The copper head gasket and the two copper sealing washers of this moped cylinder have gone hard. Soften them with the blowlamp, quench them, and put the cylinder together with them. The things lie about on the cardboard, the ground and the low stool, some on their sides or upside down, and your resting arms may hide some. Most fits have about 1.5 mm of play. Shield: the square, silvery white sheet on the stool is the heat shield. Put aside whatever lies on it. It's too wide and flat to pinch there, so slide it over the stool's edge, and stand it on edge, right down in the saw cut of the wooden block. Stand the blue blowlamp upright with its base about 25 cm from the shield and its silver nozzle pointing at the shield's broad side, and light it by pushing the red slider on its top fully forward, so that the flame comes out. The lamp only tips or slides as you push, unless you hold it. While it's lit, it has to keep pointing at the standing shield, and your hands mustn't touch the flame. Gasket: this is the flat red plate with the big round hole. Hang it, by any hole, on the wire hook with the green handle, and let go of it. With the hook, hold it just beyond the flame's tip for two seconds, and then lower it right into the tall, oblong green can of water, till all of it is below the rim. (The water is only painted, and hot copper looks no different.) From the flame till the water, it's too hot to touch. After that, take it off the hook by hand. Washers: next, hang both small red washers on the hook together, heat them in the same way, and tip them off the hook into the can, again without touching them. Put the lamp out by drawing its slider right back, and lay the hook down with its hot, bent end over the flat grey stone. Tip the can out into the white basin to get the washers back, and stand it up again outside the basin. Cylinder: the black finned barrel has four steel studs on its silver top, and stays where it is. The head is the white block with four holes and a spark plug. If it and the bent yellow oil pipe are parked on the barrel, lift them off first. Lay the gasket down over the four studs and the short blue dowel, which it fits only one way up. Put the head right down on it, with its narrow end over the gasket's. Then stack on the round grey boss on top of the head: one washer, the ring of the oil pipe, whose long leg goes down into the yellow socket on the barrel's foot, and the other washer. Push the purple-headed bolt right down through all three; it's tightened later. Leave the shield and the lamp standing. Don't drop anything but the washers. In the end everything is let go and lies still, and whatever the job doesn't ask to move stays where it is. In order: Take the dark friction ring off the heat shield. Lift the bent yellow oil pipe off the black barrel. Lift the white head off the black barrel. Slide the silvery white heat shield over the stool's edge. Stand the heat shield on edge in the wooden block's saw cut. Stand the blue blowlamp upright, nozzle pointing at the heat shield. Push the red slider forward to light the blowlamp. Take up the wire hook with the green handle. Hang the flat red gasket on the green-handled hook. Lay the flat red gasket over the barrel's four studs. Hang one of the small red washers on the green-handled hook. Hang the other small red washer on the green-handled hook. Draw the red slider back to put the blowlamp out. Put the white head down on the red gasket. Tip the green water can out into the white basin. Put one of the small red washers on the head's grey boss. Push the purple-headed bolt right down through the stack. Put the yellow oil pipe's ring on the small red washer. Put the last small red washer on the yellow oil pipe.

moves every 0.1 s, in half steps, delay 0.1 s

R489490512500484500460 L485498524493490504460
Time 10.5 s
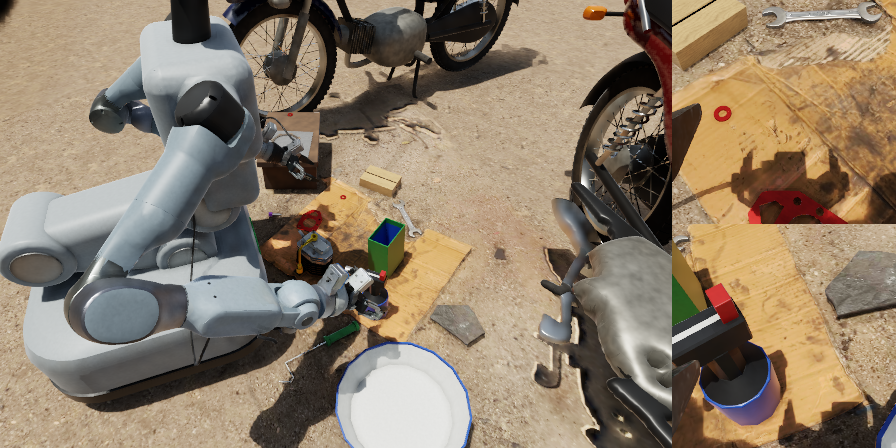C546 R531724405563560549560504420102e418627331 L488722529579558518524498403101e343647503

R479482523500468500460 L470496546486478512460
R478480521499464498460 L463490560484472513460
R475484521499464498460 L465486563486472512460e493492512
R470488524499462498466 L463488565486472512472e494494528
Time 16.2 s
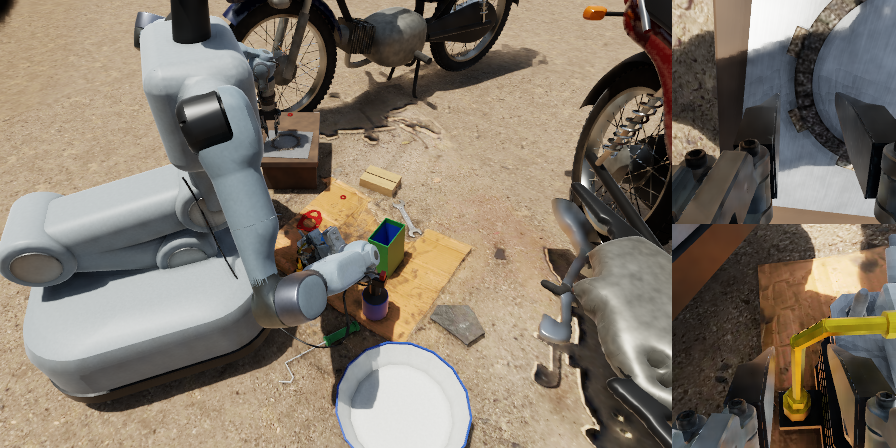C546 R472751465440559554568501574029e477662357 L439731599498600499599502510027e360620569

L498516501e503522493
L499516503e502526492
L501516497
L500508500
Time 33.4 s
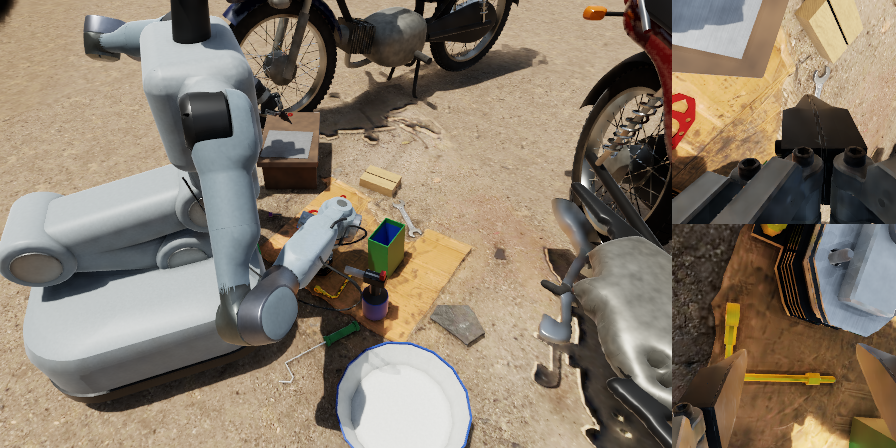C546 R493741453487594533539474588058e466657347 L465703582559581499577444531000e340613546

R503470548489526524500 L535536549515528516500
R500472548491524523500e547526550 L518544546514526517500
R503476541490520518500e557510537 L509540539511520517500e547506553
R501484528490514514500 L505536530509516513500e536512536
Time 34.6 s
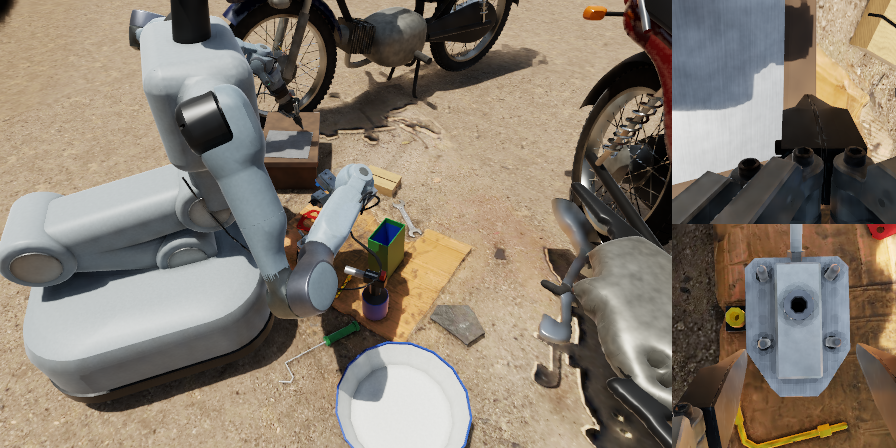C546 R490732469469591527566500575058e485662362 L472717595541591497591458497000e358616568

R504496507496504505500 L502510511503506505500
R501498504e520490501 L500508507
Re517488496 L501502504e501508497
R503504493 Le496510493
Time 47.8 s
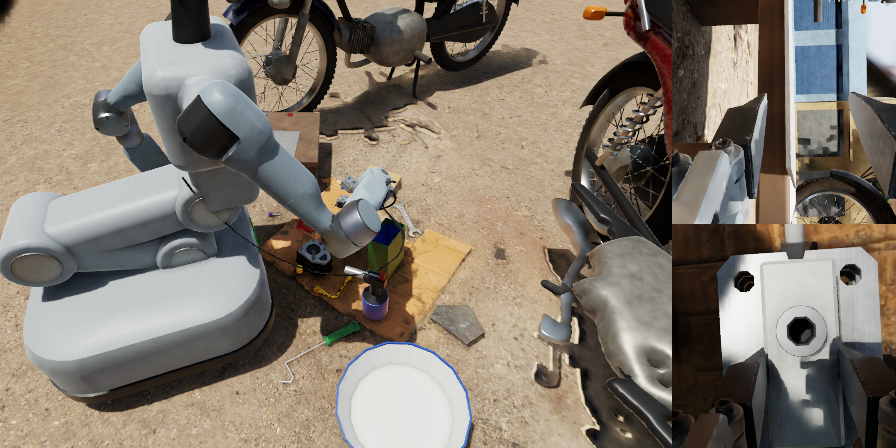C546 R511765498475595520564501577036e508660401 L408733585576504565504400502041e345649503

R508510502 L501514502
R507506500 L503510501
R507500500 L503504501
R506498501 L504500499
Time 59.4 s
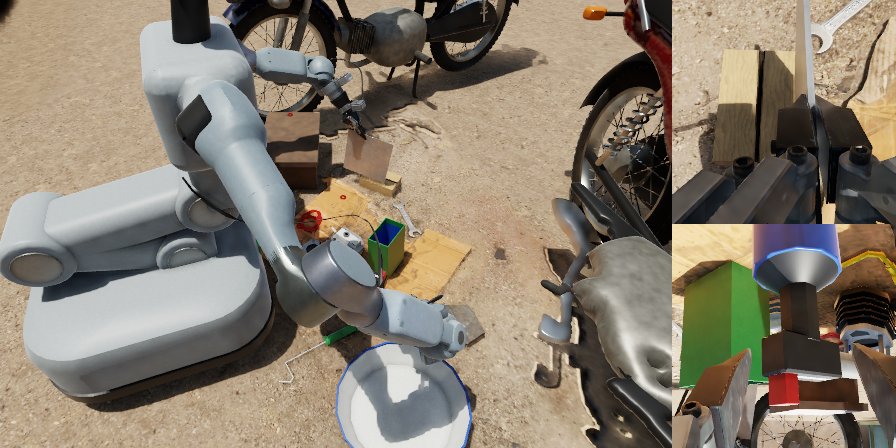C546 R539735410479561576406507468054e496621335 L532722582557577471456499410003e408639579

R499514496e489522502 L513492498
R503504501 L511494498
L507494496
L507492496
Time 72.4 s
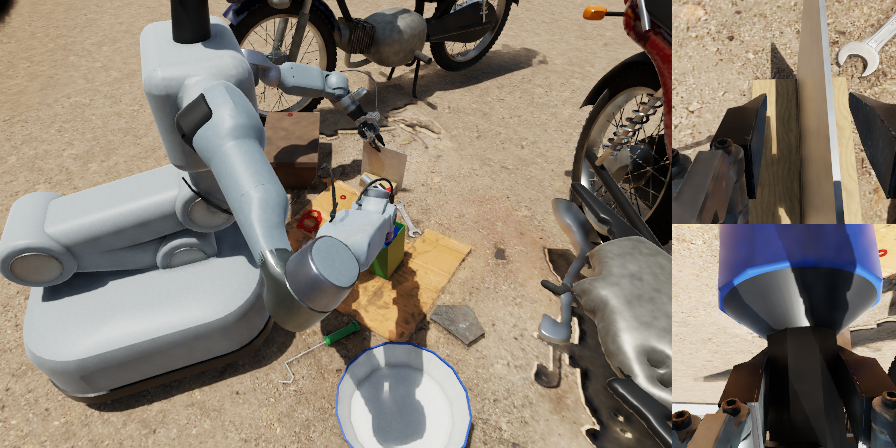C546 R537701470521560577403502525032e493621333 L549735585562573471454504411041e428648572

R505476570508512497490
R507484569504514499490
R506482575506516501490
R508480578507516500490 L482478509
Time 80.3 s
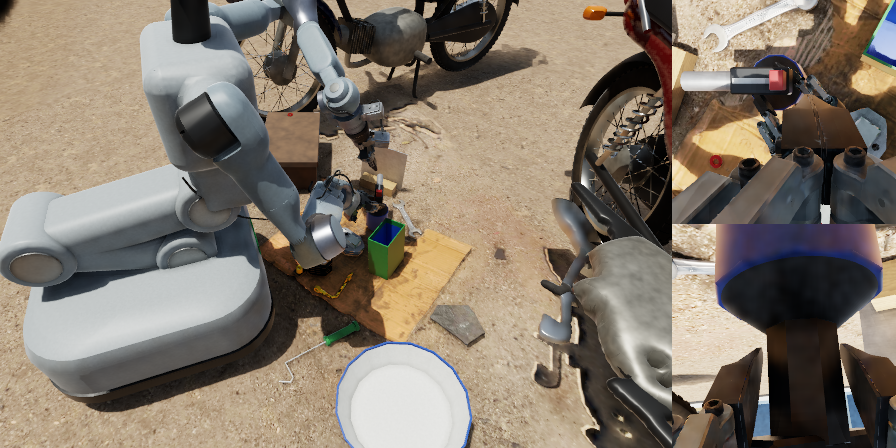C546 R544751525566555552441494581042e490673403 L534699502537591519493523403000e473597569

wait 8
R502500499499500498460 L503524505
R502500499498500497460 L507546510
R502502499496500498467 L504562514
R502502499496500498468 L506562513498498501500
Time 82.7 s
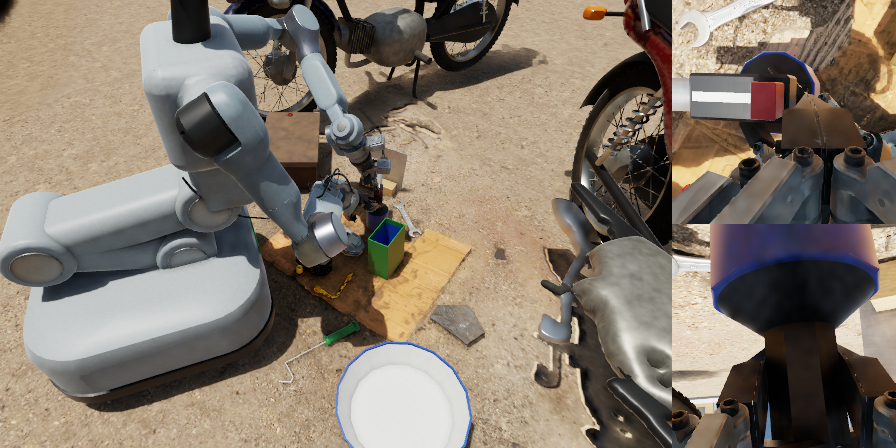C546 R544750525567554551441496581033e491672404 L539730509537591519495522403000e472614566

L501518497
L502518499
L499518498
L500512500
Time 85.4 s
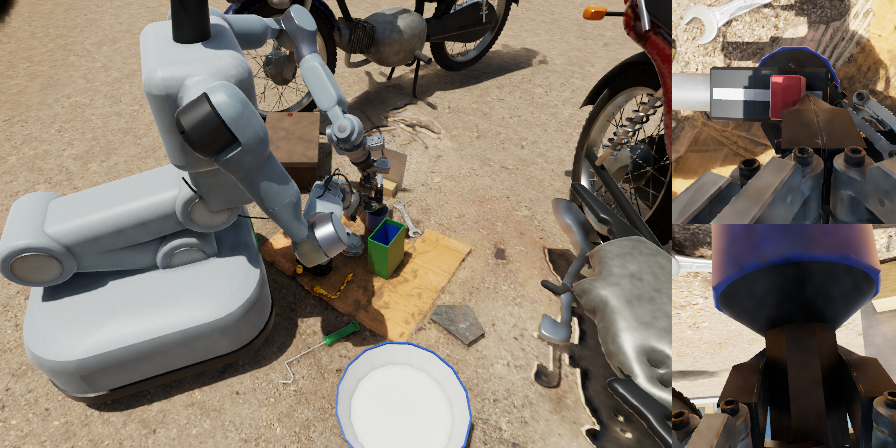C546 R544751525567554551441496581033e491672404 L539733516537591518495521402000e469614569

L504498521
L504498521
L505498523
L504496524
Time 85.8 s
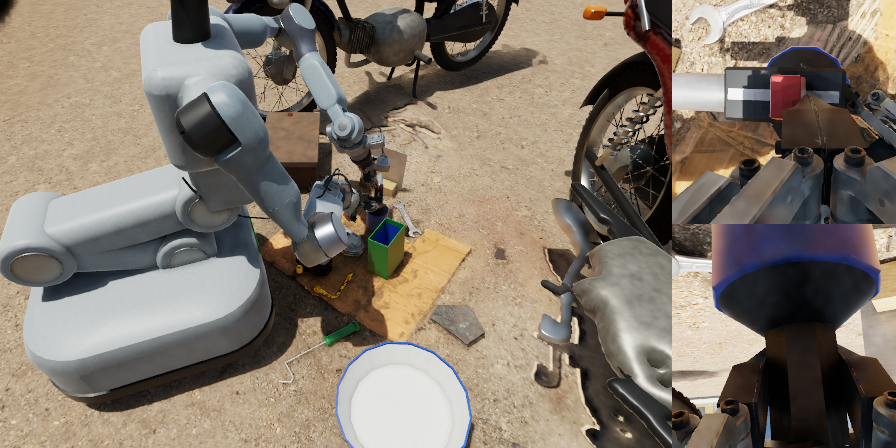C546 R544751525567554551441496581033e491672404 L540733518537591517495521402000e468613570

L504496524
L505496523
L504496521
L504496521
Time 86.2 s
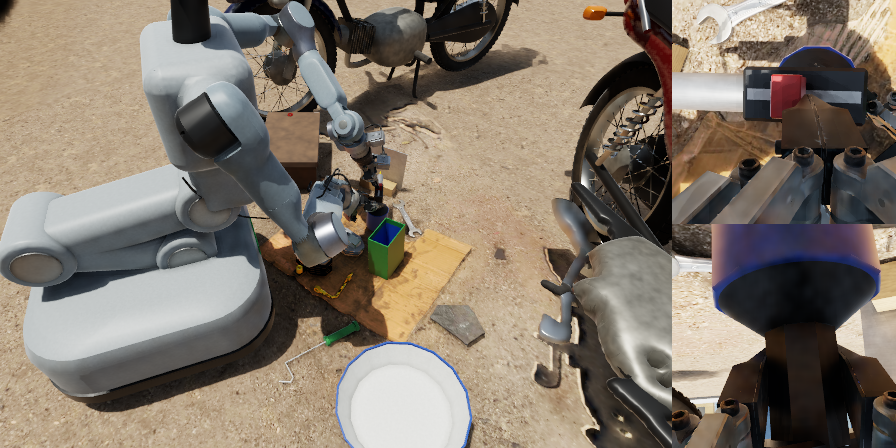C546 R544751525567554551441496581033e491672404 L540733520537591517495521402000e467612571

L504496521
L504498521
L505498523
L504496521
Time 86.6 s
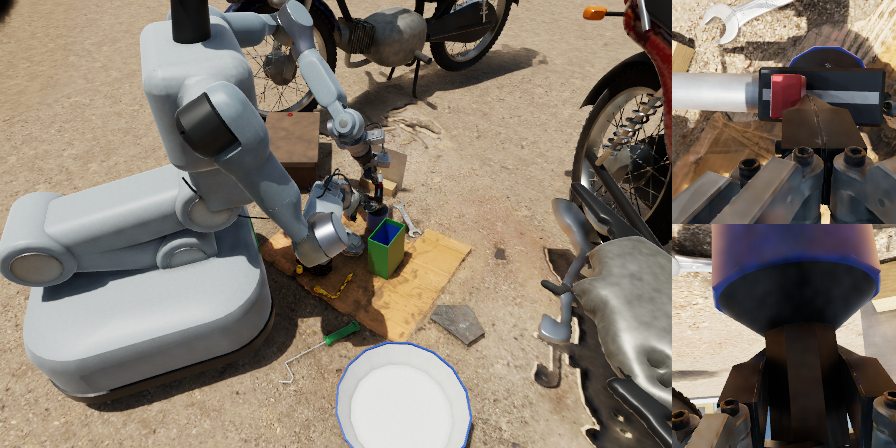C546 R544751525567554551441496581033e491672404 L540733522537591517495521402000e466611572

L503496522
L504496521
L504496521
L505498523
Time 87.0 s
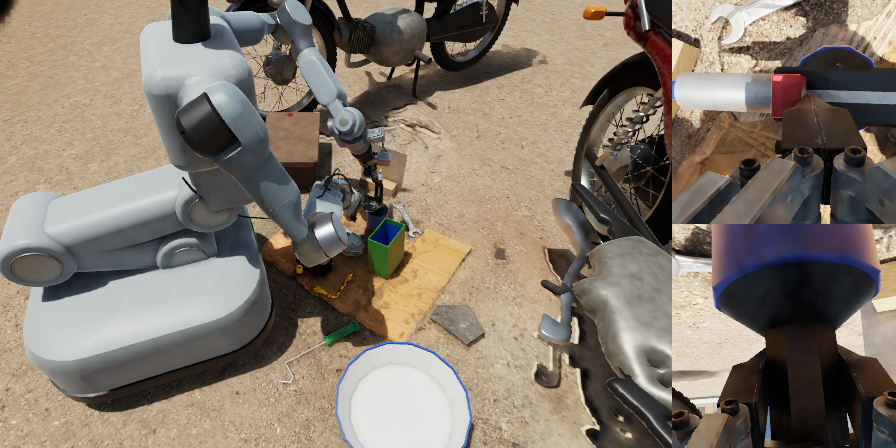C546 R544751525567554551441496581033e491672404 L540732524537591517494520402000e466611572

L504494517
L503490512
L503488508
L504486502
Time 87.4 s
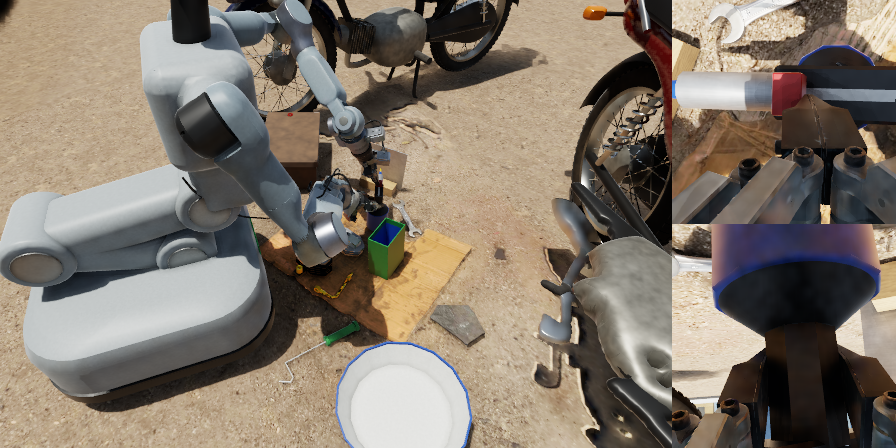C546 R544751525567554551441496581033e492672404 L540732524537591517494521402000e465611573

L503488501
L504492502
L504496502
L504496502
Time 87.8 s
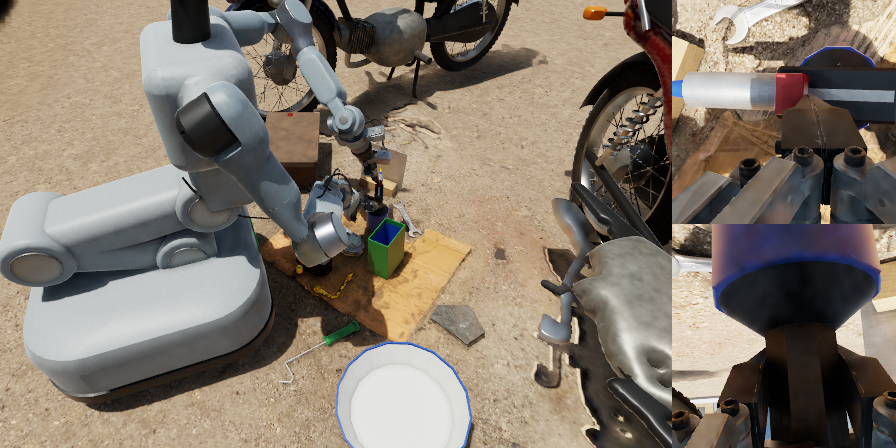C546 R544751525567554551441496581033e491672404 L540730524537591518495522402000e466610573

L504496502
L502496503
L501498502
L501498502
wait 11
R500500500500500500524
R500500500500500500524
R500500500500500500521
R501496504500500500508
R501496504
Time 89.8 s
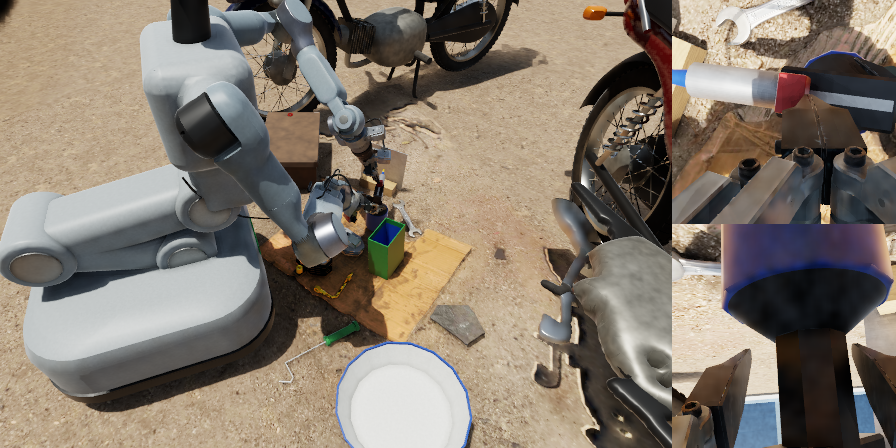C546 R544751524567555551441497581055e491672403 L540730524537591519495522403000e466610573

R499496506
R500496507
R500494507
R501496504
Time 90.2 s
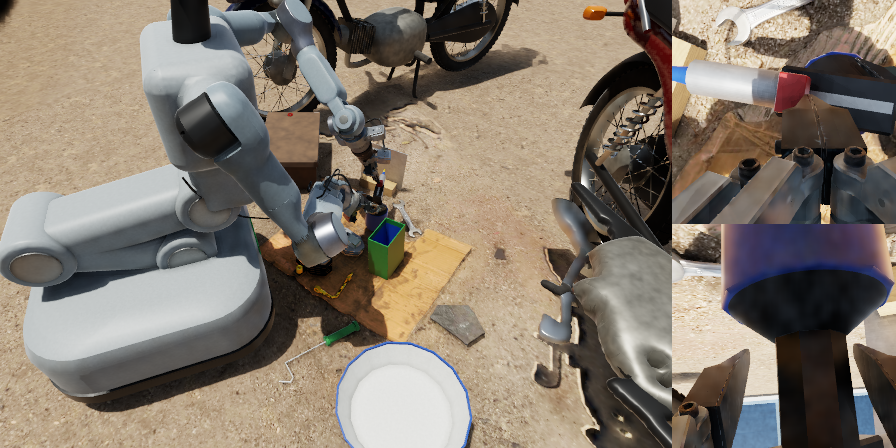C546 R544751524567555551441497581055e491672403 L540730524537591518495522403000e466610573

R502496503
R502496503
R502496503
R483482489
R467466476
R452460467
R448456467501498504500
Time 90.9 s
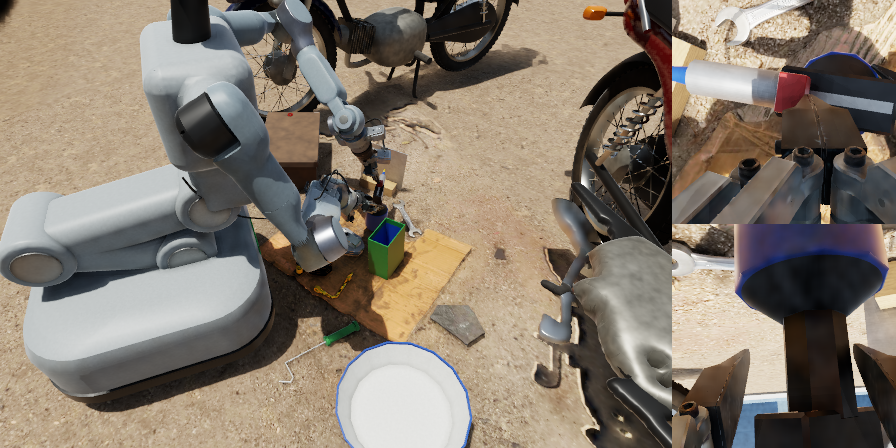C546 R540746520567554550442497581055e491671398 L540730524537591518495522403000e466610573

R465472482
R479462483497500507490
R482448469492502513490
R485430467491502515493
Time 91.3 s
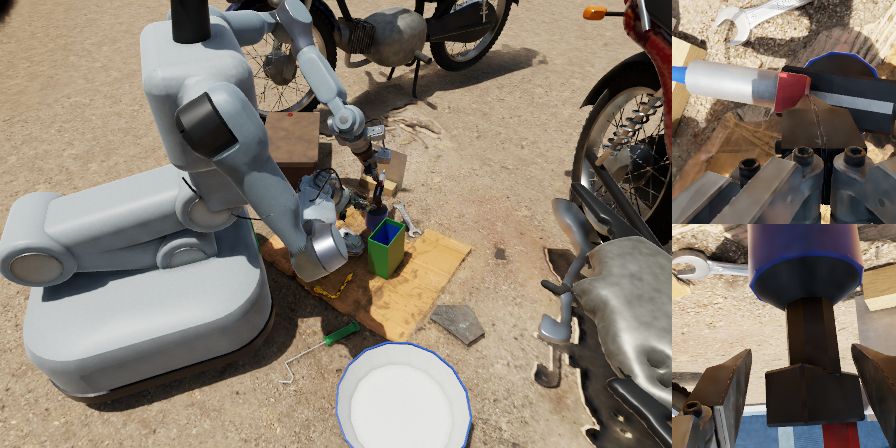C546 R534740513564561547442498582048e492670391 L540730524537591518495522403000e466610573

R494448487498500508500 Le507490496
R498454482498500508500 Le508490497
R491456458489502517500
R499450465493502512500 L503498498
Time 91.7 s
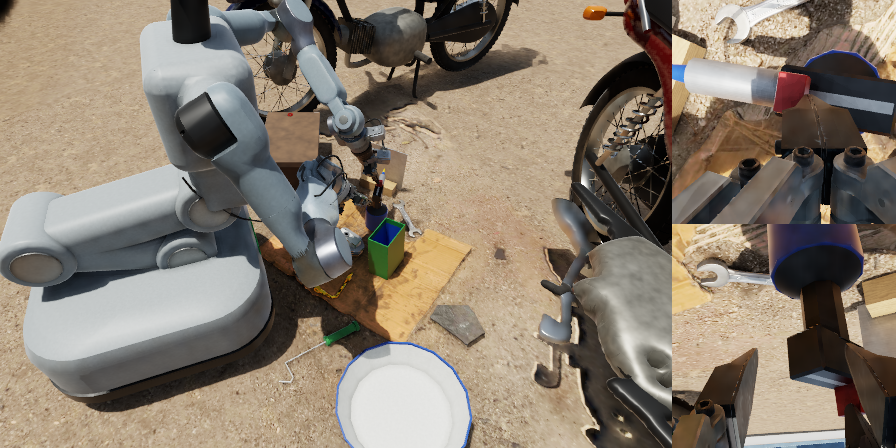C546 R531732506557571542443497582046e494668385 L540731524537591518495522403000e466609572

R497456466497500509500 L503498498
R488472446492502513500
R490478437492502513500
R486484438493500512500
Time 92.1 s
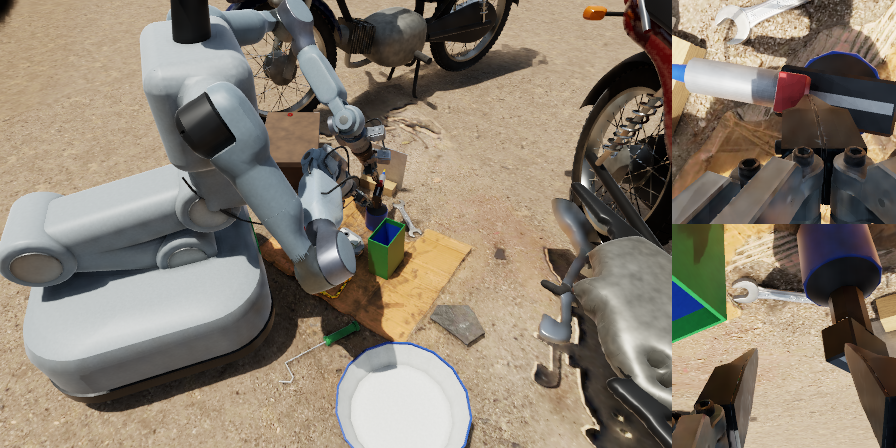C546 R529726496550578537444497583046e495665378 L540730524537591518495522403000e466609572

R488490434494502509500
R486492435494502509500
R483496434493502512500
R485494433493502512500
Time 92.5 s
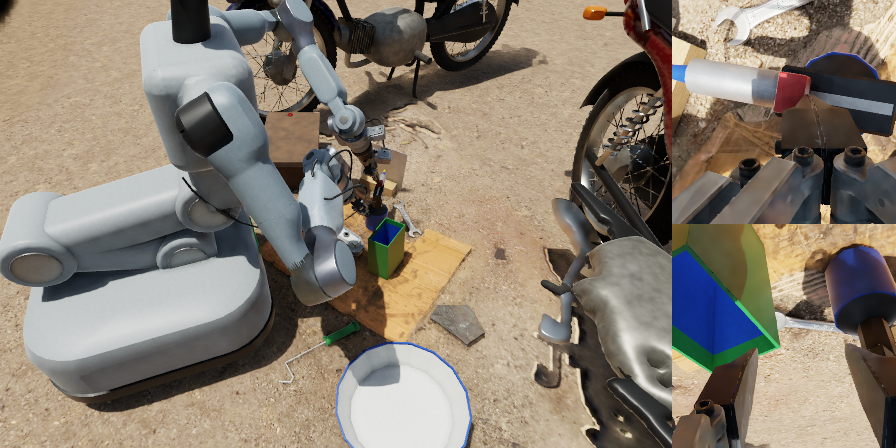C546 R526726482544584532445497584046e494660368 L540730524537591518495522403000e467609572

R488494434492500510500 L499496491
R488496434492500510500 L498492482
R485498433492502510500 L493466478
R485500433492502510500e508456454 L490444480
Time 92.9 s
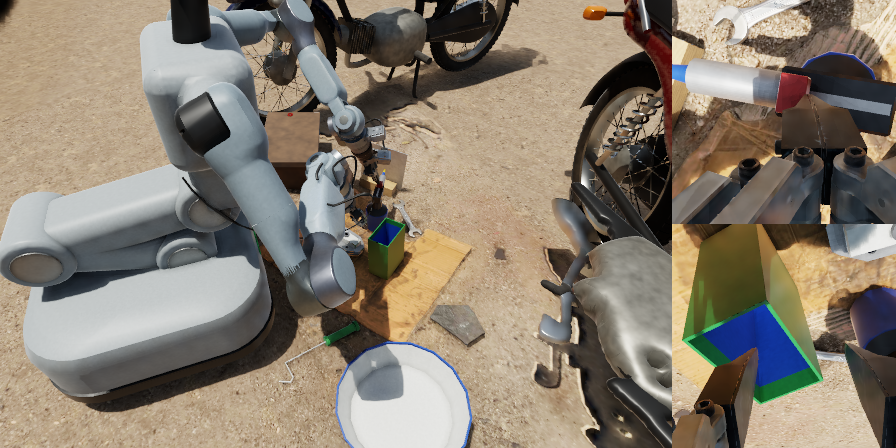C546 R523726468538589527446498584046e494654358 L540728522537591519496522403000e467608572

R485500433493502512500e511450455 L474438486497490499500
R490500433492500510500 L456446488494480502500
R486502435492500510500 L446486495491474504540
R486502435492502510500 L445518503489468505540
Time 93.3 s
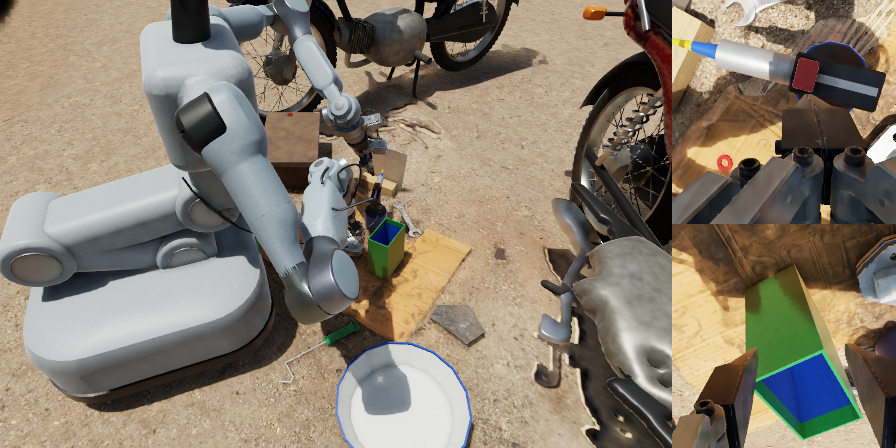C546 R519727454530593521447498585046e495645349 L533718521534592521509519402008e464606575

R486504435492502510500 L436542508490464507540
R486506435493500512500e501448461 L438542507490464507540
R485508433493500512500e501444461 L436542508490466507540
R488508431492502510500 L438542512490466507540e461542514
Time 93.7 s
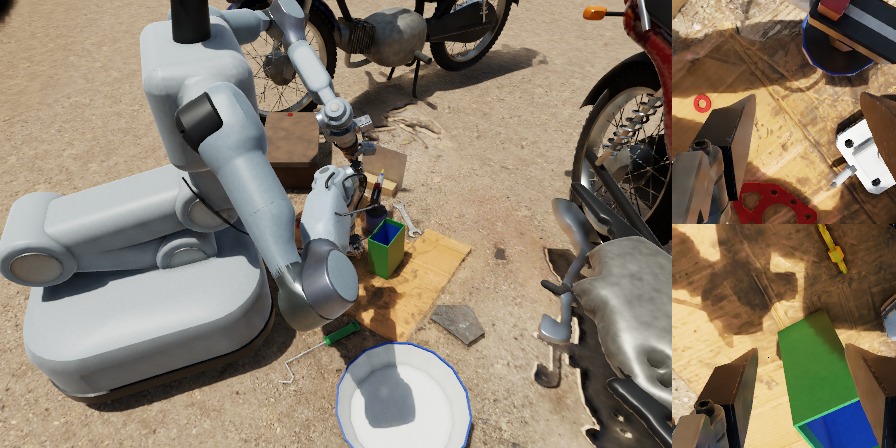C546 R516728440522596516448498585046e493636342 L522726524525594522534513407067e458611577

R483510434492502510500 L437542510490464507527e458544513
R485512433492500510500 L436542508489462505514
R482516433492500513500 L437542510489464505500
R484520432489502512500 L437542510488464508500
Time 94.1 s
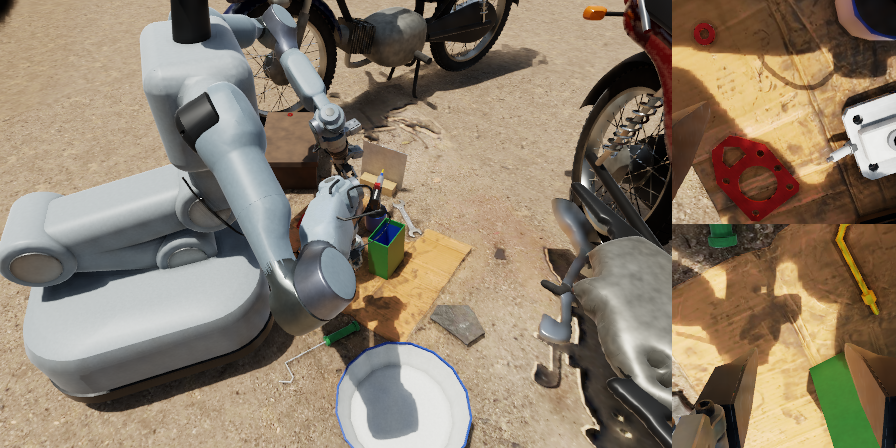C546 R513731427514598510448498586046e492628336 L510734527516597521558508419095e451618579

R485526433489502512500 L439542509488464508500
R484532436490502514500e502472489 L441542512490464507500
R486542438488502515500e508482497 L439542513492464505500
R491544442487502516500 L441540512491464504500
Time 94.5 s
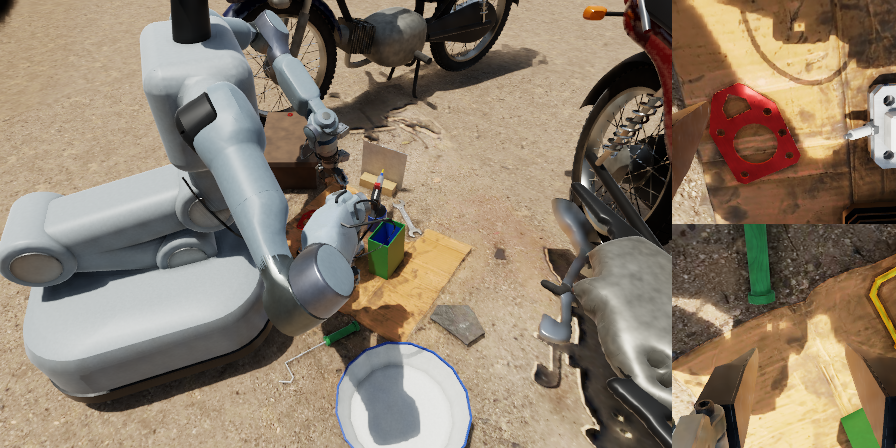C546 R510737415504600503449500586046e491623333 L499742530506598516577506437095e444622581

R496528464492502510500 L461524506493480504500e463522505
R499528477494502506500 L466522506495482503500e464522504
R494534476494500509500 L466524503492476503500
R492536474493500512500 L458528509493478504500
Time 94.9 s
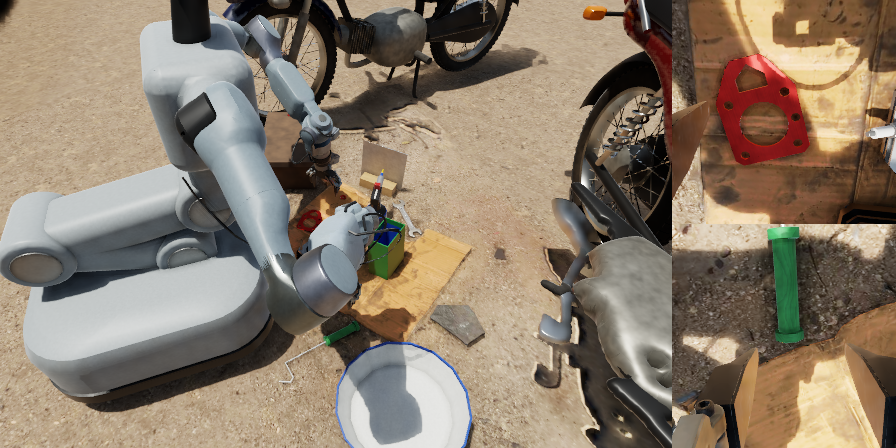C546 R509743408497600497450501587046e493624334 L491748531501599512587505451095e437626582

R496522483494502506500e519496511 L480516506497488502500
R500518488496502505500e522494512 L482512502497490502500
R500518488496500505500 L482512502497488502500e471518500
R500518488496500505500 L477514505497488502500e468520499
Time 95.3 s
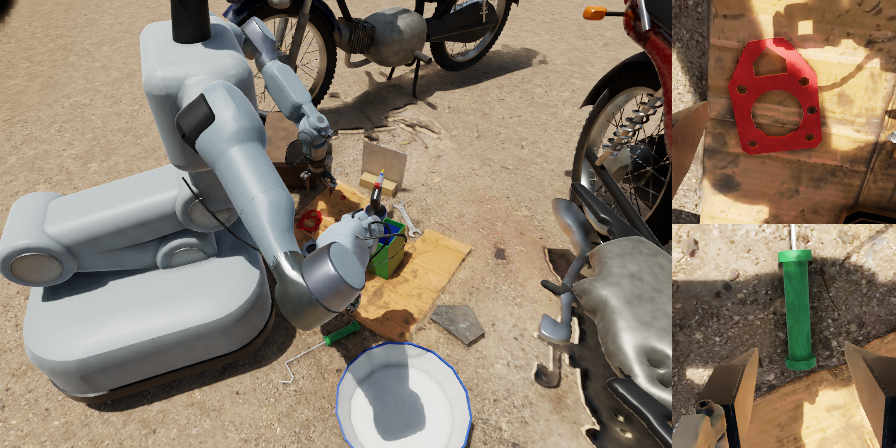C546 R508748405492599494451501587046e496624337 L487751532499600510591505460095e432628583

R497516492 L482512502497490502500
R500514493497500502500e519496511 L485508503498492501500
R497514492496500505500e523494514 L487508502498492501500
R500512493 L484510501497492502500
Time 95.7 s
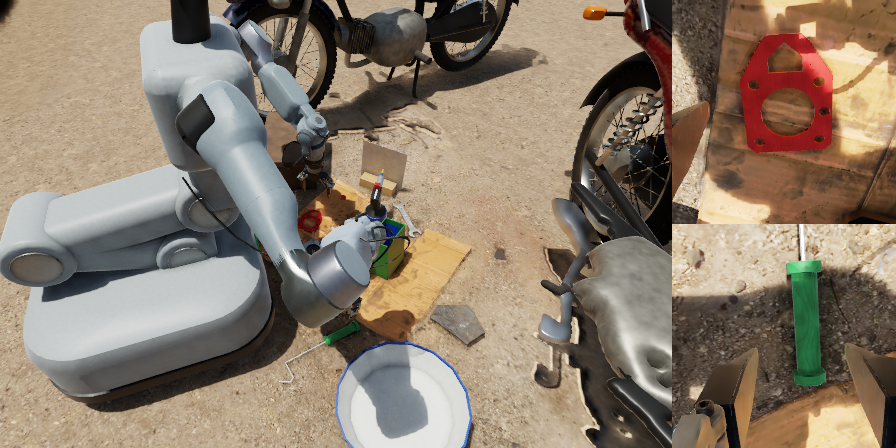C546 R507751404489599492451502587046e497625338 L484752533497600508593505465095e429630583

R501512490497500502500 L487510502498492501500e475516498
R498508494 L491506504e475516498
L493502497
Re512490504
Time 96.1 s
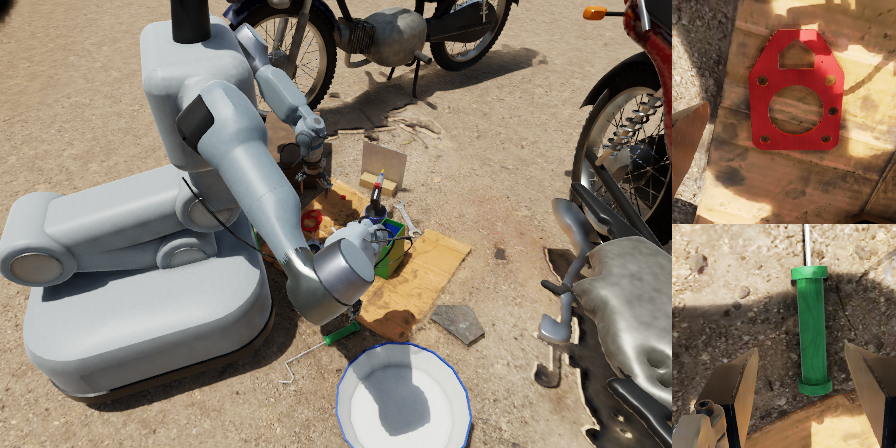C546 R507752402488599491451502587046e499625339 L483754533497600508595506468095e426631582

Re512490504
hold
hold
hold
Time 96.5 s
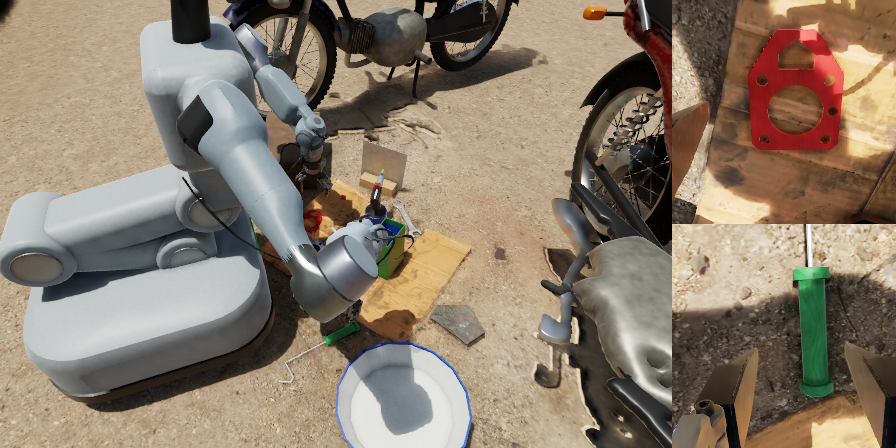C546 R507752402488599490451502587046e501625341 L483754533497600508595506468095e426632582

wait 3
R496520505496500501500 L495520492
R494542509493500500500 L490540485497502499500
R487554509491500501500 L485554481
R485556503489500502500 L486556485
R487556506489500502500e528536551 L486556483500502500500e495544477
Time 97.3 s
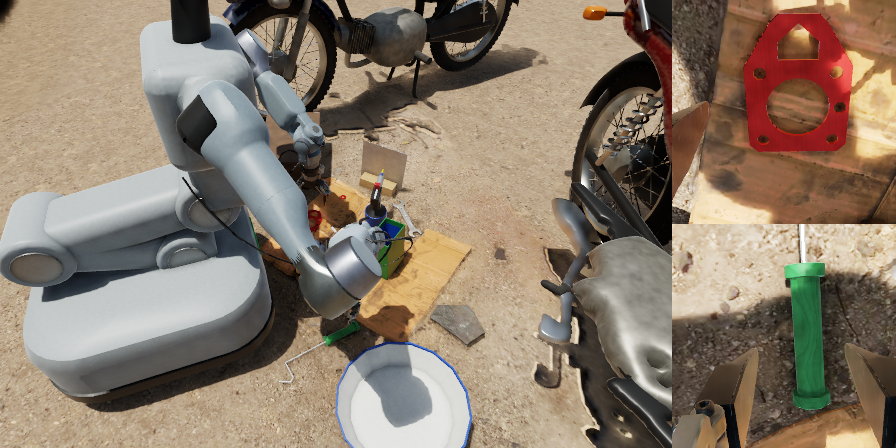C546 R506762405488598485450507587046e504632347 L481762530497600506594505467095e426637580

R487556506488500500500e531532554 L486556483e491544475
R497532499491500501500 L487534487
R497528492 L498526497
R501532487 L505526504
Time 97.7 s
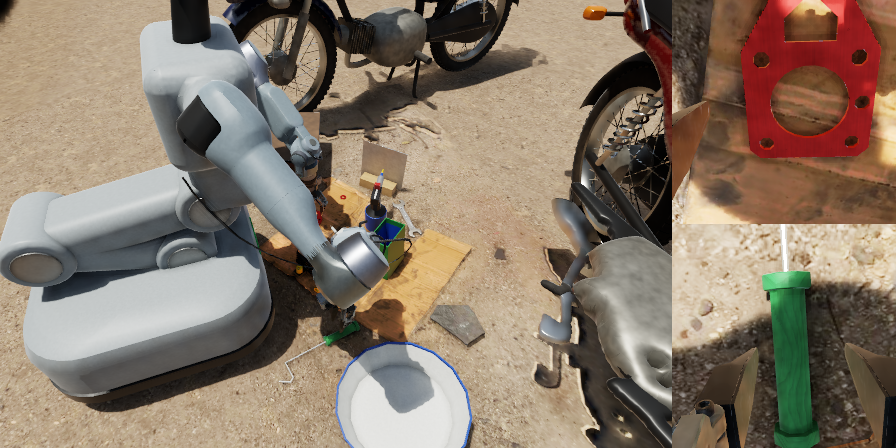C546 R504770406487597480451511586046e507637354 L479770528497600506594505466095e425642576

R491534489 L501528502
R491528489e512502514 L499524503
R495522492e515496516 L500520500
R499516491 L500516500
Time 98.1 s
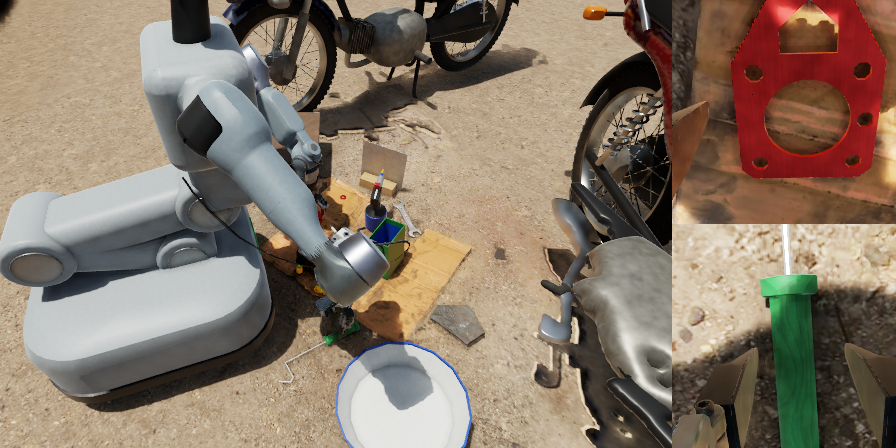C546 R503776405486597480451511586046e508639356 L479775528497600506594505467095e426644575

R500514493 L500514500
R497514495 L500512500
R494516494 L500514500
R494516494e512498514 L500514500
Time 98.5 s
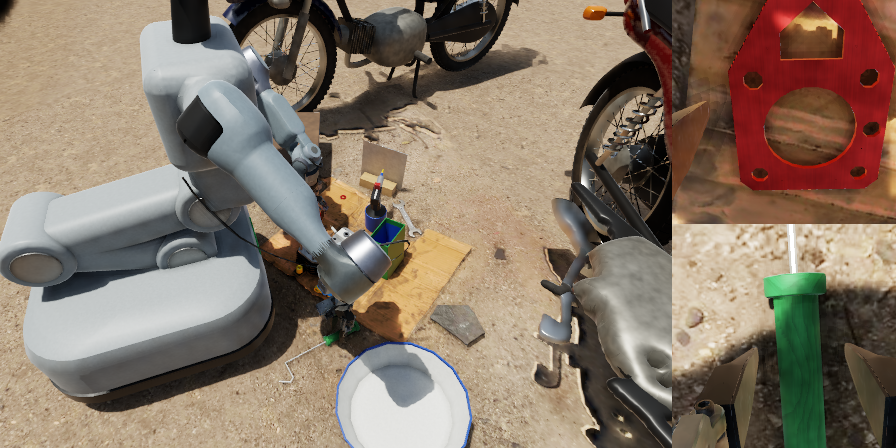C546 R503778404487597480451511586046e509639358 L479777528497600506594505467095e426645574

R497510495e515492512 L500508500
R502502496
Le495508496
Le495508496
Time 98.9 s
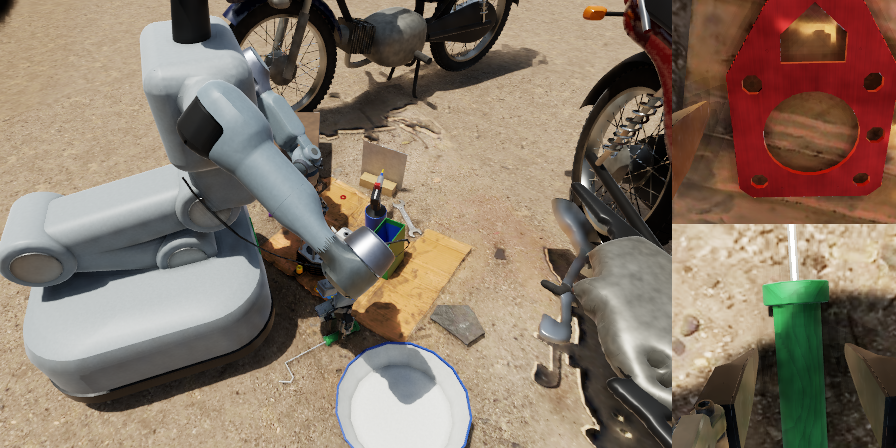C546 R502780404487597480451511586046e511639360 L479778529497600507594505466095e426646574

hold
hold
hold
L502506499
L503510501503500501500
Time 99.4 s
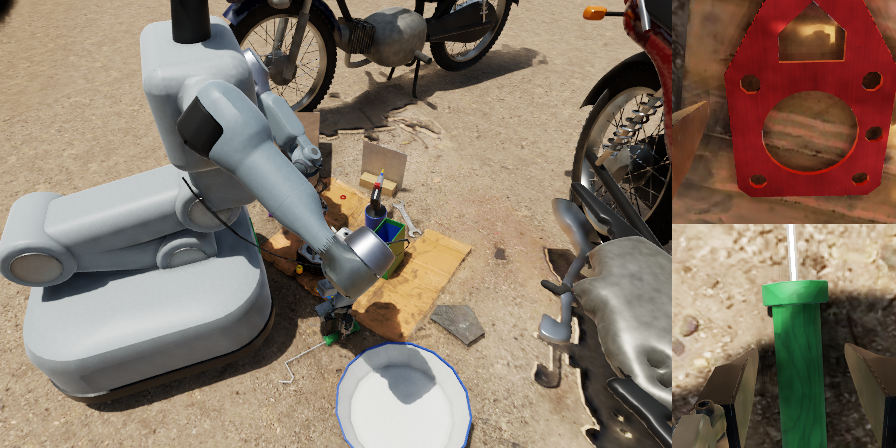C546 R502780404487597480451511586046e511639360 L479778528497600506594505466095e426647573

L503510501
L500508500
L497506502
Re513490508 L498506501
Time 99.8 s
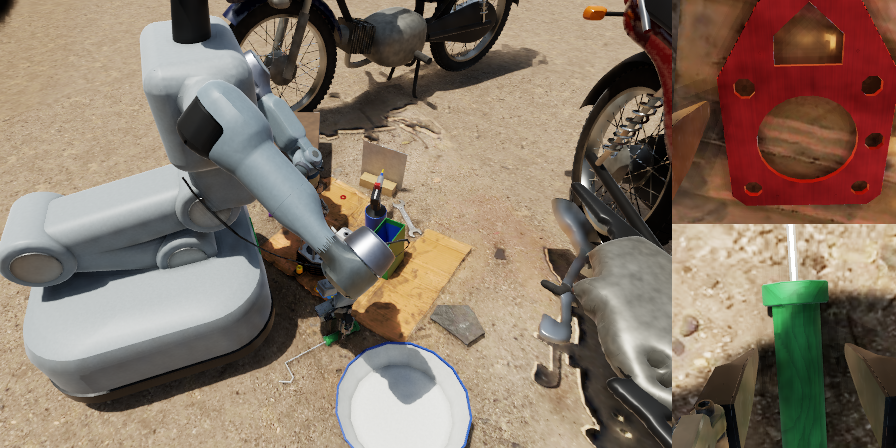C546 R502780404487597480451511586046e511638360 L479780528497600507594505467095e427648572

Re517488511 L500506500
R500500500 L500500500
R500500500 L500500500500500500495
L500500500500500500495
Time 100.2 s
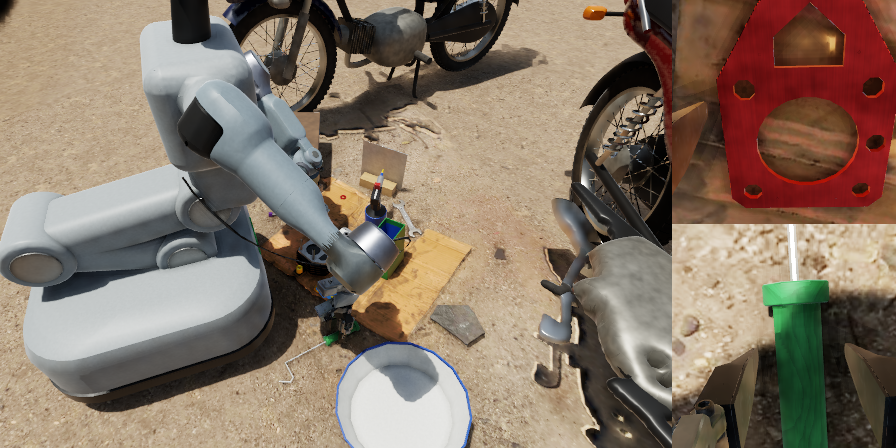C546 R502780403487597480451511586046e513637361 L480780528497600508594505467096e427648572

L500498500
hold
hold
hold
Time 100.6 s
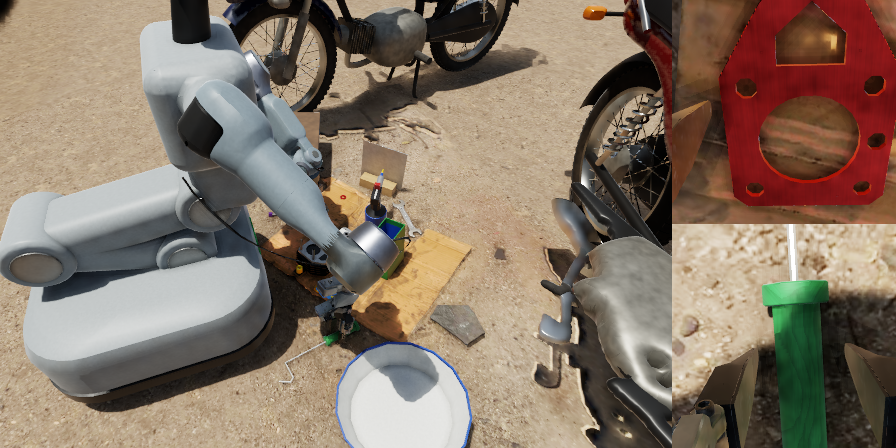C546 R502780404487597480451511586046e513637361 L479780528497600508594506467093e427648572

hold
R500500500500500500460 L501500502500500500460
R500500500500500500460 L501500502500500500460
R500500500500500500466 L504498499501500497460
R500500500500500500480 L503500501499500498460
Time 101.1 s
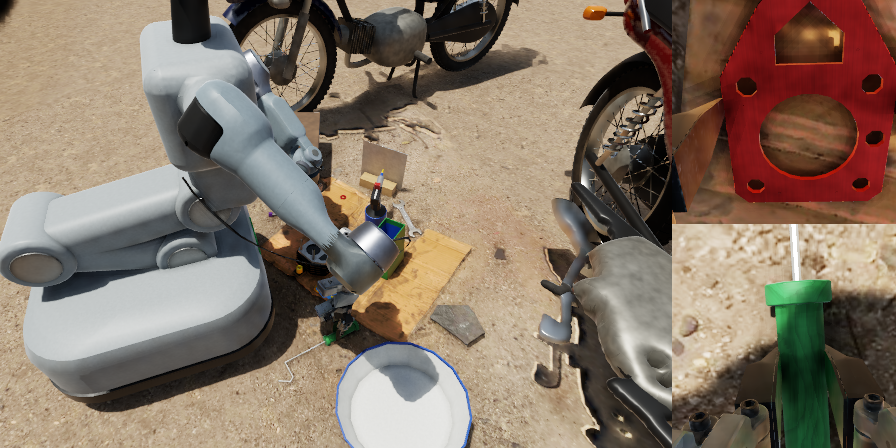C546 R502780404487597480451511586022e513637361 L479779529497600508594506467081e427647573

R500500500500500500480 L499498498500500500460
R500500500500500500480 L498498501500500500460
hold
hold
